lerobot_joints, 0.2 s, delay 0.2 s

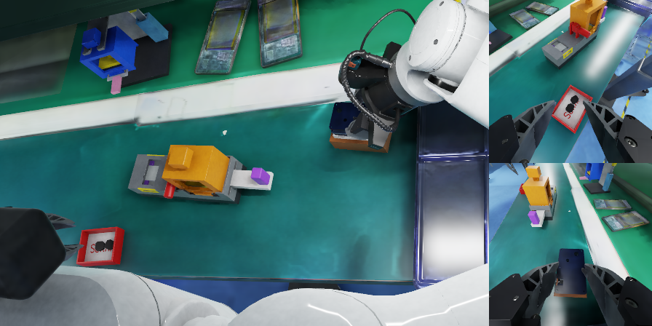R joints -22 -31 -4 -100 45 12 38, 387 -79 73, 7 70 -71, 100 -9 0, 44. L joints 28 35 17 -112 -42 -10 -41, 173 411 80, 38 -45 -81, -77 -64 0, 45. Camera 19 -339 817, 32 48 -82, 17 -88 -45
{"right_j1.pos": -22.5, "right_j2.pos": -30.7, "right_j3.pos": -4.2, "right_j4.pos": -100.0, "right_j5.pos": 45.4, "right_j6.pos": 11.9, "right_j7.pos": 38.3, "right_grip.pos": 56, "left_j1.pos": 28.1, "left_j2.pos": 35.2, "left_j3.pos": 17.2, "left_j4.pos": -112.1, "left_j5.pos": -42.1, "left_j6.pos": -10.4, "left_j7.pos": -41.3, "left_grip.pos": 58}

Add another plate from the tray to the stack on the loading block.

{"right_j1.pos": -22.9, "right_j2.pos": -31.5, "right_j3.pos": -4.6, "right_j4.pos": -99.3, "right_j5.pos": 45.3, "right_j6.pos": 11.7, "right_j7.pos": 37.6, "right_grip.pos": 0, "left_j1.pos": 28.1, "left_j2.pos": 35.2, "left_j3.pos": 17.2, "left_j4.pos": -112.1, "left_j5.pos": -42.1, "left_j6.pos": -10.4, "left_j7.pos": -41.3, "left_grip.pos": 59}
